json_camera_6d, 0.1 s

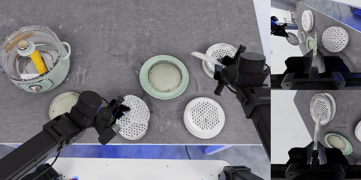R 281 -95 785, -13 -48 87, -33 84 42, 9. L -31 68 778, 71 -10 69, -53 58 62, 11. Camera 884, -2 -37 -93
{"right": {"position": [0.281, -0.095, 0.785], "rotation": [0.936, 0.228, 0.270, -0.328, 0.845, 0.423], "gripper": 0.009}, "left": {"position": [-0.031, 0.068, 0.778], "rotation": [0.462, 0.810, -0.361, -0.526, 0.578, 0.624], "gripper": 0.011}}

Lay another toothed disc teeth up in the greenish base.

{"right": {"position": [0.281, -0.095, 0.785], "rotation": [0.936, 0.228, 0.270, -0.328, 0.845, 0.423], "gripper": 0.000}, "left": {"position": [0.012, 0.022, 0.796], "rotation": [0.737, 0.615, -0.278, -0.440, 0.750, 0.494], "gripper": 0.000}}
